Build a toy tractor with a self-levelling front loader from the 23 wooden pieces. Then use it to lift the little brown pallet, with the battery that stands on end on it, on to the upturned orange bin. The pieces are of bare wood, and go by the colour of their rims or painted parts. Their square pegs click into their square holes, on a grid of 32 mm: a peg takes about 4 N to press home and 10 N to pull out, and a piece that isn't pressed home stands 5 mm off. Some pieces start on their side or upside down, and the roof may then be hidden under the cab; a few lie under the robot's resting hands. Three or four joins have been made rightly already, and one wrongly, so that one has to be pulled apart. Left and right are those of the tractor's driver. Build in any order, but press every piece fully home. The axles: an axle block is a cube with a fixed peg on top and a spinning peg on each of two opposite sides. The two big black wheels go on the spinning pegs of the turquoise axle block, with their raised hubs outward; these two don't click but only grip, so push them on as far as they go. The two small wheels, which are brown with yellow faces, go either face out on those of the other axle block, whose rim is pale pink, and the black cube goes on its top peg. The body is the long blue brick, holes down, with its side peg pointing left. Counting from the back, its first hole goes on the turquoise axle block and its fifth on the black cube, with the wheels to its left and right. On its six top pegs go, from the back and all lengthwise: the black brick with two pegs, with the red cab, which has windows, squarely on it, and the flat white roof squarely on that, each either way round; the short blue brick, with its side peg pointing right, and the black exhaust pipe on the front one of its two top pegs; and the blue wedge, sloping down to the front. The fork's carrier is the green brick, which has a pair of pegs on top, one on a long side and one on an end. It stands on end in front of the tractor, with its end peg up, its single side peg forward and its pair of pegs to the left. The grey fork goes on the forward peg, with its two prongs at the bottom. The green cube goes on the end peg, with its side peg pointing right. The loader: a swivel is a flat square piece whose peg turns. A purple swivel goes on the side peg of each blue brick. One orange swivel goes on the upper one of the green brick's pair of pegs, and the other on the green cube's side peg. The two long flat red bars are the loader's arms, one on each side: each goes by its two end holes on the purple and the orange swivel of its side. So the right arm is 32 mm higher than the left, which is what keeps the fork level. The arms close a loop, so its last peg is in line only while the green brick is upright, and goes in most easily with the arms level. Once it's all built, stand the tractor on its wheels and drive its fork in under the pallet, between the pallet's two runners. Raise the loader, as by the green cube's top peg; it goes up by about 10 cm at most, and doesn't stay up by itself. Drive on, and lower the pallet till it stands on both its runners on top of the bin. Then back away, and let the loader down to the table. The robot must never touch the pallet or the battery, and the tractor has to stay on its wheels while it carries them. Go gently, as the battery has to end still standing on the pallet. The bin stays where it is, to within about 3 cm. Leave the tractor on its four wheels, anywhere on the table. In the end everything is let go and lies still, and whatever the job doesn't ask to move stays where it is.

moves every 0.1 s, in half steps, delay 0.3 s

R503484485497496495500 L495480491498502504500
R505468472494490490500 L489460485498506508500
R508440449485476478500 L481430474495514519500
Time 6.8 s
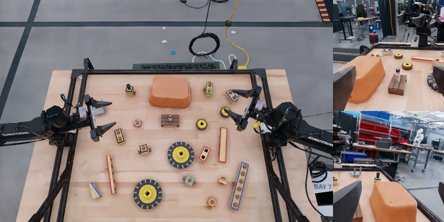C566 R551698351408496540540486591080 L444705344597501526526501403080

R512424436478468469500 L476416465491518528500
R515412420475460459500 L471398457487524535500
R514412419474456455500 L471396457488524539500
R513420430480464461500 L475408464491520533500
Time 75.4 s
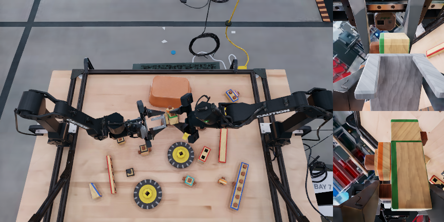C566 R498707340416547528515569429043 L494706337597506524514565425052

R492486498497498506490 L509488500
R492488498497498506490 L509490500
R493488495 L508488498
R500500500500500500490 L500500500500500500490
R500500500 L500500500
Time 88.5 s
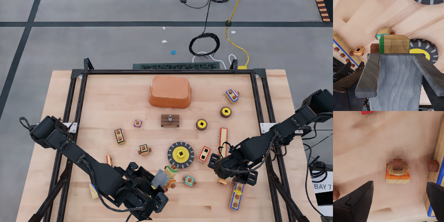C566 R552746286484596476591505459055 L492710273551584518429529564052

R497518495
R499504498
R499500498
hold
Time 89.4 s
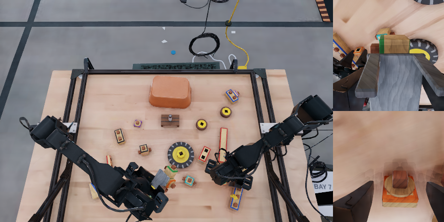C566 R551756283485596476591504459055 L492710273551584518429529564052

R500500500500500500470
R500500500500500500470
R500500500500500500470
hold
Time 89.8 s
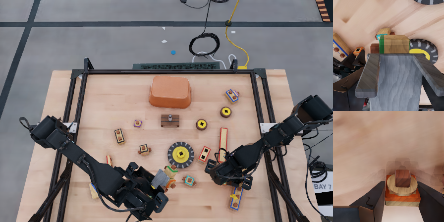C566 R551755283485596476591504459031 L492710273551584518429529564052

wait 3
R500480500
R503460501
R471438510491488505490
R444428518485478506490
R409428526474462515490
R396438531468452520490
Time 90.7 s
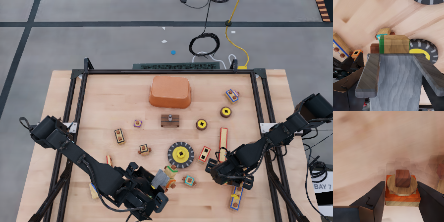C566 R550750284485596475591504459031 L492710273551584518429529564052

R388448534465448531490
R388450534464446541490
R392456529467448551490
R395458530468452557490
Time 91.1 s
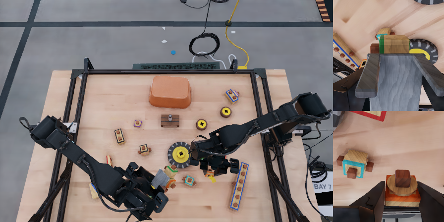C566 R532738288484587454598509483031 L492710273551584518429529564052

R396456527473458561490
R393454526475462565490
R390454525480468566490
R389454524484472564490
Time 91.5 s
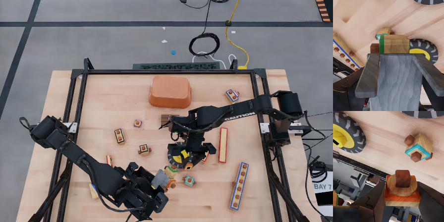C566 R509728292478566428590542510031 L492710273551584518429529564052

R421456506489482550490
R451456486492488534490
R491472475495494516490
R513486474
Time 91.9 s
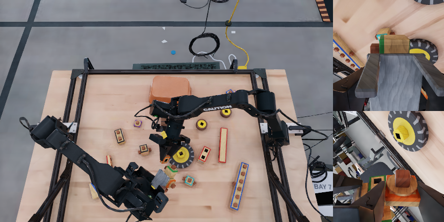C566 R488718296470544415561577518031 L492710273551584518429529564052

R514496485
R504498495
hold
hold
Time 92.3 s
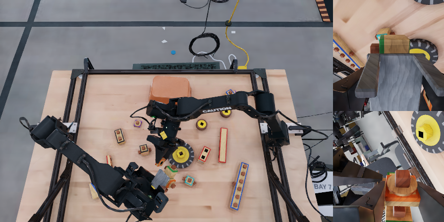C566 R486713291469538413552584518031 L492710273551584518429529564052

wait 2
R509498492499502498490
R517496486497504499490
R513498490
R504500495
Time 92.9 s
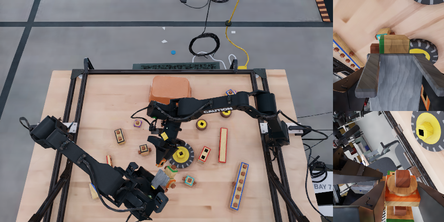C566 R487713291469538413552584518031 L492710273551584518429529564052

hold
hold
hold
hold
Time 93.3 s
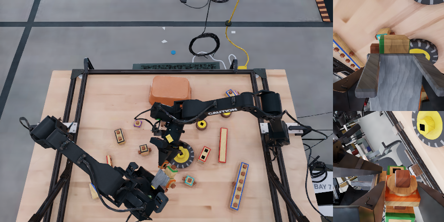C566 R489712289468537413552584516031 L492710273551584518429529564052

R502500496499502498490
R502500495
R502500495
R504498495
R507498496
R506498494
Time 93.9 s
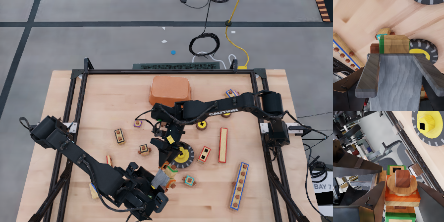C566 R489712289467537413554583515031 L492710273551584518429529564052

R504498495
R505498493 L499500503
R506498494
R508498493 L499502503
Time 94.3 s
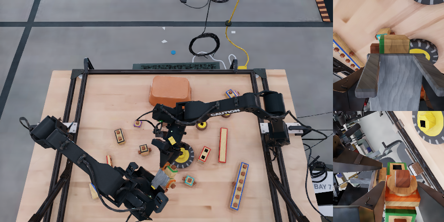C566 R490712288467537413553583515031 L492710273551584518429529564052

R505498493498498501490 L500502504501498502490
R505498493
R506498494
R507498492 L498504504
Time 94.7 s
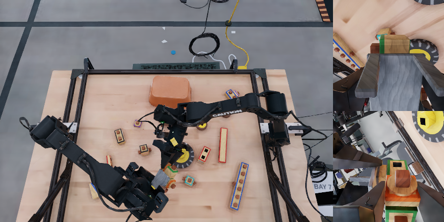C566 R491711287467537413553583515031 L492710273551584517430530565052

R506494490 L497504506
R507494492497498499490 L497504506
R507496492 L498502505501498502490
R505496493 L498502505
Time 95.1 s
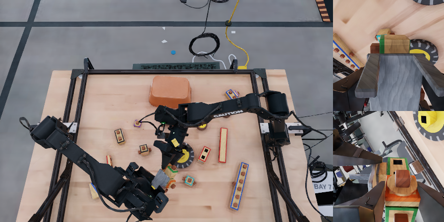C566 R491711286467537413553584515031 L492710273551584518430529565052

R503496494
R503496494 L499502503
R503498494
R503498494 L499502503
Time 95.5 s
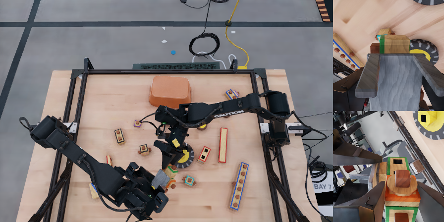C566 R492711286466537413553583514031 L492710273551584517430530565052

R503498494 L498504504
R503498494 L499502503
R503498494 L499502503
R501500497 L500500500
R499500498500498500490 L502498499500500500490
R497500502501500502490 L501498497
R497502502 L502496496499502498490
R497502502500502500490 L502496495
R498502504 L501498497499502498490
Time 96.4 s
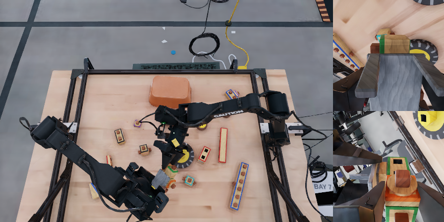C566 R492711286467537413554583515031 L492710273551584518429529564052

R498502504 L502496496
L501498497
L501496497
L501496497
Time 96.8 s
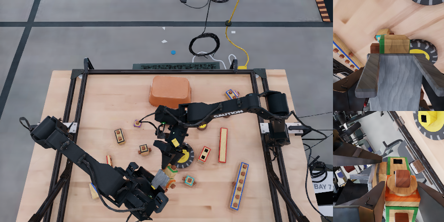C566 R491711286467536413553583514031 L492710273551584518429529565052

L501496497
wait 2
R501502502 L500500500500500500515
R503500501 L499502503501500502515
R503502498 L500500500500500500514
hold
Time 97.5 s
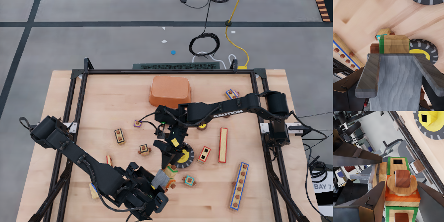C566 R491711286467536413553583514031 L492710273551584518430529565052

R503498498 L486486496
L474470494
L448446497489488501500
L429434504479476500500
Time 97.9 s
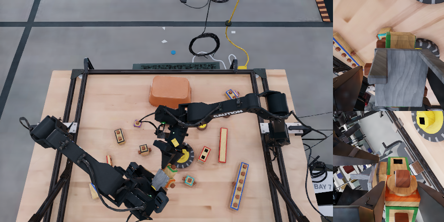C566 R491712287466537413553583515031 L492709273552584517430530565066

R520502491501500490490 L418458526462456498500
R539506483505502484490 L418490542451444498500
R569516472514508464490 L426512549447438500500
R590520465522510449490 L434510546447436500500
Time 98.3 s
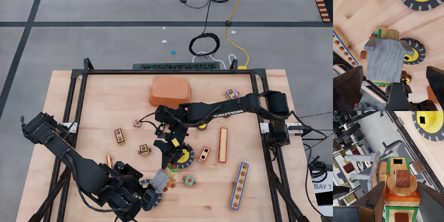C566 R492712287466537413554583515031 L482698274550585516423535553066

R603522462533514440490 L439510546449436499500
R605528461540516436490 L442512544449436499500
R603528462551520444490 L444514543448434502500
R603530462556520448490 L444514543449434504500
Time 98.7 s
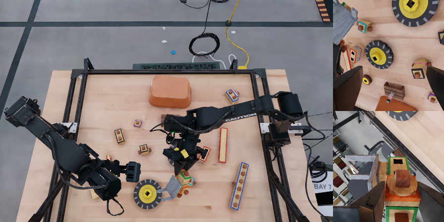C566 R506715281475555420574564520031 L468697285547588506412547502066

R603542462558518460490 L443516546449434504500
R602552465556516468490 L444516548449434504500
R570564477540512482490 L442518549450438505500
R538568486525508491490 L439520551451438507500
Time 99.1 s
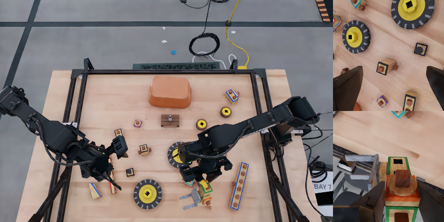C566 R528723274493585447594523525031 L457700295546589497424538447066

R512560498511502496490 L441520550458446508500
R503546501 L444520548465454506500
R498522501 L457516538475468505500
R500508500 L467514530482478505500
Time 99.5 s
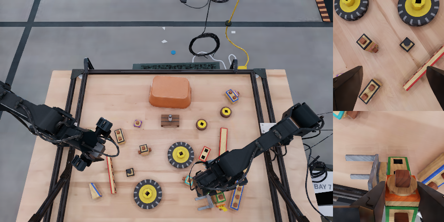C566 R541735270501596471597506522031 L444703307547587489456512411066

L481508515492490502500
L491506505
L497504499
L500502500
